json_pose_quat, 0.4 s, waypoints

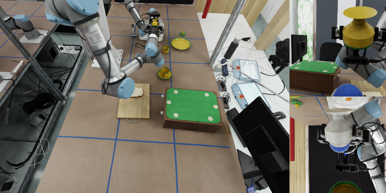R 428 -30 388, 7 100 0, -100 7 0, 52. L 440 0 277, 11 -99 -12, -99 -12 5, 53. Camera 400 -1124 1003, -2 57 -82, 100 5 0
{"right": {"position": [0.428, -0.030, 0.388], "rotation": [0.518, -0.483, 0.514, 0.484], "gripper": 0.052}, "left": {"position": [0.440, 0.000, 0.277], "rotation": [0.454, 0.573, -0.483, 0.483], "gripper": 0.053}}

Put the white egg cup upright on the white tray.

{"right": {"position": [0.424, 0.013, 0.387], "rotation": [0.509, -0.493, 0.505, 0.493], "gripper": 0.013}, "left": {"position": [0.422, -0.035, 0.322], "rotation": [0.509, 0.493, -0.508, 0.491], "gripper": 0.013}}
